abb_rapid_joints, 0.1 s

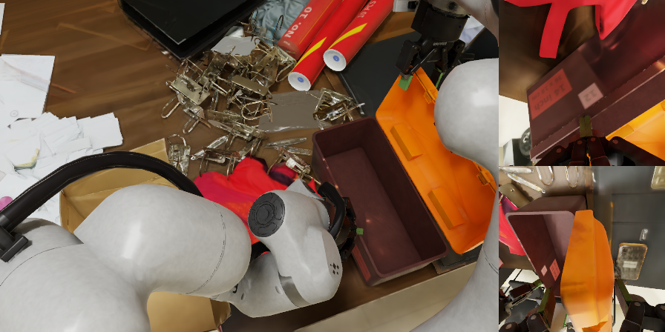R joints -18 32 -12 -88 10 93 -34, 520 -546 271, -34 27 -90, -1 -96 -28, 77. L joints -28 45 -40 -117 -41 187 -68, 302 -328 142, 0 -61 -79, 87 -40 31, 0. Camera 73 -13 1049, 44 -15 -89, -33 -94 0
T_ROB_R: MoveAbsJ [-18.1,31.6,-12.0,-87.9,10.1,93.3,-33.5], vmax, fine, tool0;
T_ROB_R: g_MoveTo 76.9;
T_ROB_L: MoveAbsJ [-28.0,44.5,-40.5,-117.1,-41.0,187.3,-68.1], vmax, fine, tool0;
T_ROB_L: g_MoveTo 0.2;

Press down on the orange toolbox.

T_ROB_R: MoveAbsJ [-20.9,35.5,-11.3,-82.2,12.6,88.8,-36.9], vmax, fine, tool0;
T_ROB_R: g_MoveTo 77.4;
T_ROB_L: MoveAbsJ [-27.9,45.5,-40.6,-116.5,-40.7,187.4,-67.8], vmax, fine, tool0;
